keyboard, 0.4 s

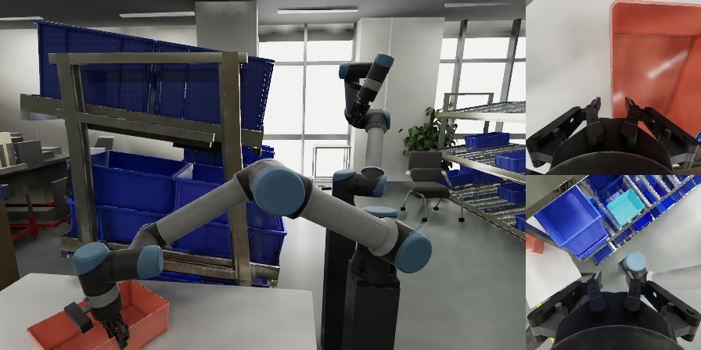R 422 62 1396, -33 92 19, 62 7 78, 50. L -406 626 712, 2 98 21, -80 -11 60, 50. Camera 718, 0 22 98, 100 0 0

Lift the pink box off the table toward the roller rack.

L> f1 x41
